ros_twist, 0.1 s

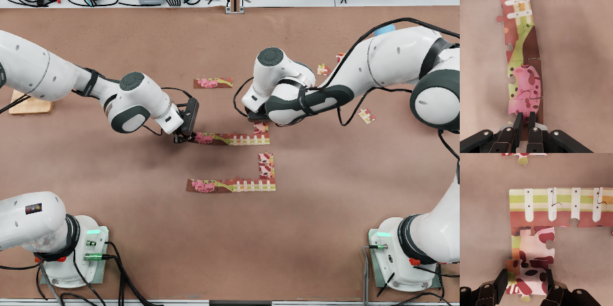R 448 -98 14, -1 -1 -100, -3 100 -1, 51. L 369 166 16, -5 -36 -93, -98 18 -1, 12. Camera -87 6 1038, 35 2 -94, 1 -100 -2

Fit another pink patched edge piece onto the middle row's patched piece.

right_twist: {linear: {x: 0.000, y: 0.000, z: 0.000}, angular: {x: 0.00, y: 0.00, z: 0.00}}
right_gripper: {position: 0.040}
left_twist: {linear: {x: 0.000, y: 0.000, z: 0.000}, angular: {x: 0.00, y: 0.00, z: 0.00}}
left_gripper: {position: 0.012}
